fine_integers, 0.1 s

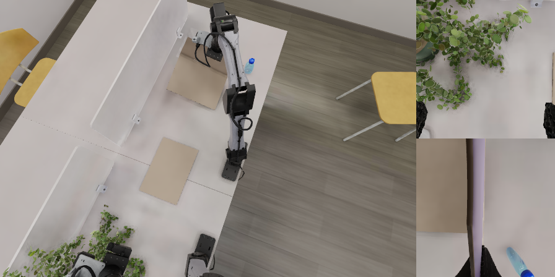R 240 -588 240, 22 -21 -95, -1 -98 21, 2. L 271 271 308, 46 0 -89, 0 -100 0, 94. Camera 47 9 1059, 10 -27 -96, -94 -35 0
24045,-58842,24024,29108,218,3278,217,27073,27066,30772,30486,10,7444,9400

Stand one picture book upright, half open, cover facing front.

23457,-60741,24442,28963,-3716,4217,0,27060,27059,30778,30484,6,7441,9400
